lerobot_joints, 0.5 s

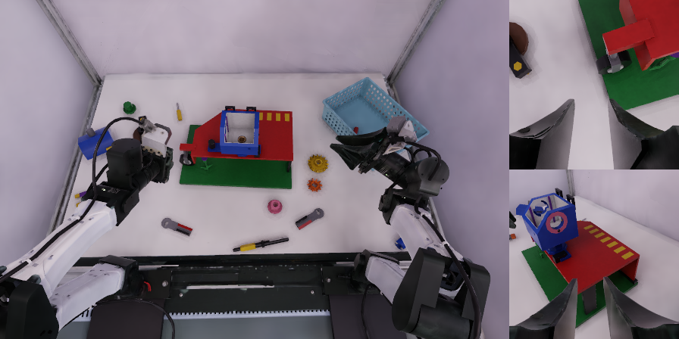R joints -18 64 22 62 -69 19, 291 -233 253, 61 78 13, 79 -61 -1, 25. L joints -14 63 31 -1 1 9, 317 230 126, 82 -23 -52, -34 -93 -12, 30. Camera -89 -10 837, 47 -2 -88, -2 -100 1
{"right_j1.pos": -18.5, "right_j2.pos": 64.2, "right_j3.pos": 21.7, "right_j4.pos": 62.0, "right_j5.pos": -69.3, "right_j6.pos": 19.1, "right_grip.pos": 29, "left_j1.pos": -13.6, "left_j2.pos": 62.7, "left_j3.pos": 31.0, "left_j4.pos": -0.7, "left_j5.pos": 1.4, "left_j6.pos": 9.4, "left_grip.pos": 36}

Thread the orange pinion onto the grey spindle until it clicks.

{"right_j1.pos": -18.5, "right_j2.pos": 64.2, "right_j3.pos": 21.7, "right_j4.pos": 62.0, "right_j5.pos": -69.3, "right_j6.pos": 19.1, "right_grip.pos": 29, "left_j1.pos": -4.3, "left_j2.pos": 80.4, "left_j3.pos": 50.5, "left_j4.pos": -29.8, "left_j5.pos": -1.3, "left_j6.pos": 20.1, "left_grip.pos": 35}
